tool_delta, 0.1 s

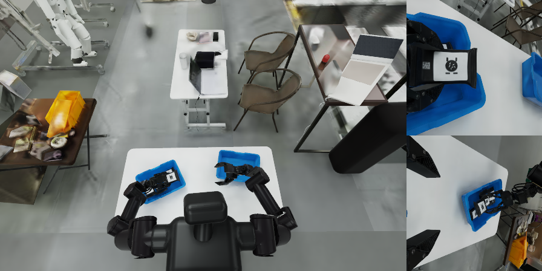R 45 1339 545, -77 63 12, -2 -21 98, 96. L -286 1493 583, 48 74 47, 33 34 -88, 62. Camera 1574, -2 84 54, 100 2 0

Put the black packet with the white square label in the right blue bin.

R500500500500500500501 L543501468496497504480
